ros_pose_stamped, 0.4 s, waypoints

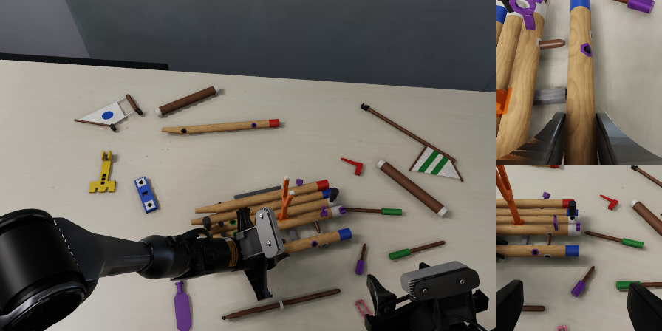R 191 -235 162, 80 24 -55, 29 -96 0, 76. L 270 -62 29, 37 -68 -63, -93 -34 -17, 21. Camera -8 -31 734, 55 6 -83, 10 -99 0
right_pose: {position: {x: 0.1910, y: -0.2352, z: 0.1624}, orientation: {x: -0.871, y: -0.129, z: -0.468, w: 0.071}}
right_gripper: {position: 0.0759}
left_pose: {position: {x: 0.2705, y: -0.0617, z: 0.0289}, orientation: {x: 0.719, y: -0.546, z: 0.391, w: 0.179}}
left_gripper: {position: 0.0213}

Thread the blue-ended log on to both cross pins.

right_pose: {position: {x: 0.1910, y: -0.2349, z: 0.1626}, orientation: {x: -0.871, y: -0.129, z: -0.468, w: 0.071}}
right_gripper: {position: 0.0752}
left_pose: {position: {x: 0.2812, y: -0.0572, z: 0.0288}, orientation: {x: 0.719, y: -0.546, z: 0.391, w: 0.178}}
left_gripper: {position: 0.0000}
